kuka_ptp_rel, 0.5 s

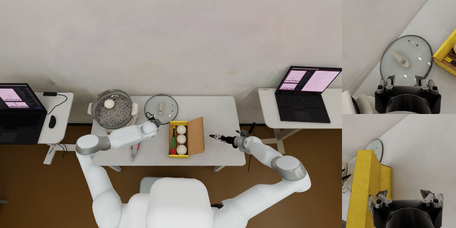R joints 53 30 -139 84 137 -18 -31, 499 -313 125, 37 60 -71, 1 -76 -65, 89. L joints -20 -55 79 -90 -79 41 -33, 627 112 142, 65 -6 -75, -60 -64 -47, 56. Camera 58 -16 1413, 43 1 -90, 3 -100 0

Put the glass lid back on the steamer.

R: GRIP(89.4)
L: PTP_REL {A1 -5.52, A2 -10.87, A3 11.50, A4 14.53, A5 4.48, A6 -4.16, A7 12.93}
L: GRIP(54.8)
